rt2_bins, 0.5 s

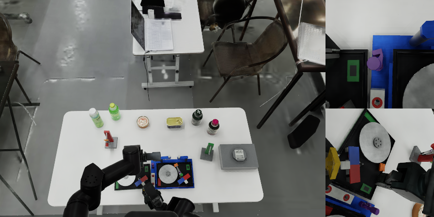R 342 48 74, 60 43 -68, 58 -81 0, 16. L 493 99 25, 7 -2 -100, -99 -8 -7, 2. Camera 70 -49 1437, 49 2 -87, 3 -100 0

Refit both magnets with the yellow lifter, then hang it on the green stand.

0 128 128 128 128 128 128 255 137 136 128 128 128 136 255
